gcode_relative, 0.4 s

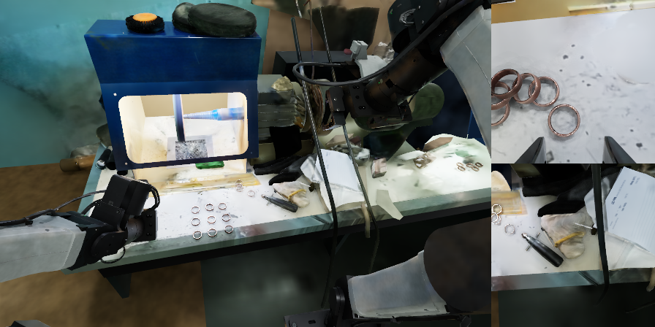R 277 -288 323, 48 2 -88, 1 -100 -1, 98. L 278 157 47, 64 -2 -76, -2 -100 0, 32. Camera -84 -3 569, 72 -17 -68, -16 -98 8

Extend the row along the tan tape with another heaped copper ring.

T2 G91 G1 X-0.2 Y-0.6 Z-0.4 A0.0 B0.0 C0.0 S31.9
